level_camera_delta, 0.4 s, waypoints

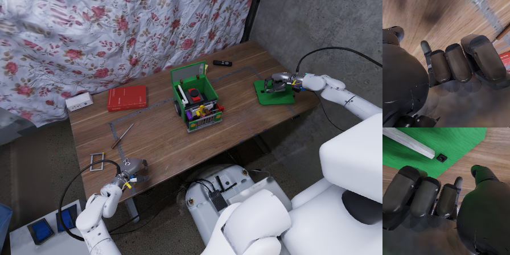R 458 871 784, -29 95 -6, 12 -2 -99, 22, tips -61 -145 231, -61 -177 229, -25 -142 141, -5 -144 132, 11 -151 128. L -221 896 277, 17 99 2, -28 3 96, 31, tips -71 144 216, -72 188 220, -35 149 126, -22 154 116, -3 163 109. Camera 963, 0 86 51, 100 0 0

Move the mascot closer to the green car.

R574519547501505494503t501499500l500500500 L461515474499512522499
